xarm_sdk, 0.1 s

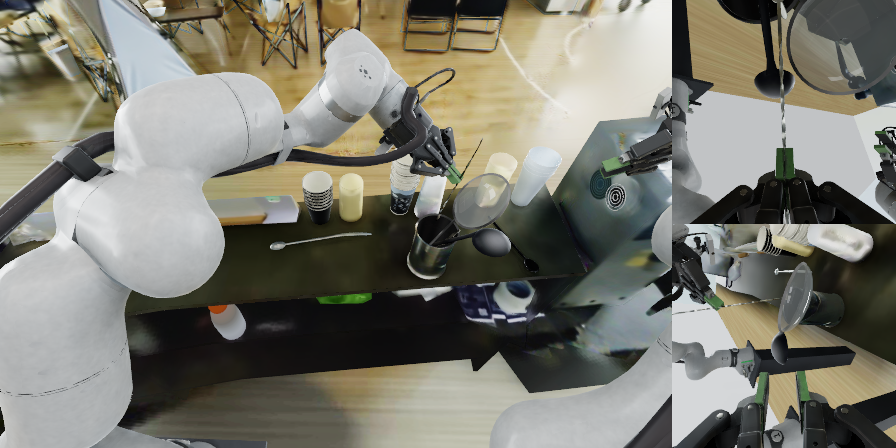R 545 -537 361, -4 88 -48, 28 -45 -85, 28. L 517 -216 360, -39 -69 -61, 77 -60 19, 3. Camera -5 -6 868, 61 4 -79, 4 -100 -2
right.set_servo_cartesian([545.1, -537.3, 360.9, -119.4, -13.3, 10.2])
right.set_gripper_position(264)
left.set_servo_cartesian([516.6, -216.4, 360.2, 162.6, 50.0, 38.5])
left.set_gripper_position(28)

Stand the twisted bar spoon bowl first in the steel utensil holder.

right.set_servo_cartesian([545.1, -537.3, 361.0, -119.4, -13.3, 10.1])
right.set_gripper_position(266)
left.set_servo_cartesian([521.6, -217.8, 321.8, 162.5, 50.1, 38.6])
left.set_gripper_position(0)
